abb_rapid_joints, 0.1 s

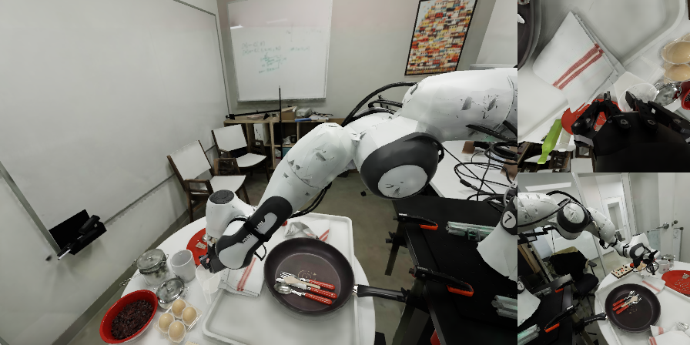R joints 12 87 -12 -55 14 155 39, 774 45 73, 23 -4 -97, 61 78 11, 40. Camera 400 492 712, 33 -83 -44, -94 -33 -8
MoveAbsJ [11.6,86.8,-11.7,-55.0,13.6,154.8,39.1], vmax, fine, tool0;
g_MoveTo 40.4;

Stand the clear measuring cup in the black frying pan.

MoveAbsJ [11.4,86.7,-11.6,-55.1,13.6,154.9,38.8], vmax, fine, tool0;
g_MoveTo 36.2;
